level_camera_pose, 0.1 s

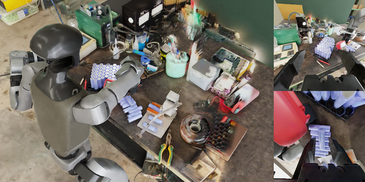R -39 973 799, -19 98 2, 89 16 44, 29. L -334 814 893, 87 25 42, 44 -3 -90, 82. Camera 1030, 0 76 64, 100 0 0
R490743450481598502589516544029 L416703473587525542544497410082

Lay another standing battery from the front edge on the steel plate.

R490746450481598502588516544025
